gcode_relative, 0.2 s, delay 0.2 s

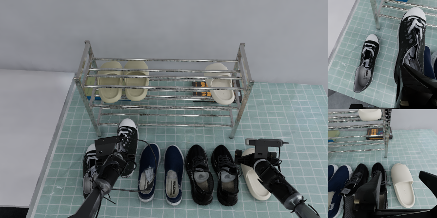R 316 -227 199, 74 -2 -67, -2 -100 1, 99. L 295 297 154, 52 17 -84, 24 -97 -5, 4. Camera -191 85 1126, 60 3 -80, 4 -100 0

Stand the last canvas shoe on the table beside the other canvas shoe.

T1 G91 G1 X19.0 Y20.8 Z8.2 A-0.1 B-2.7 C-1.2 S99.6
T2 G91 G1 X-16.9 Y8.0 Z-10.6 A0.0 B-0.2 C-1.2 S0.0
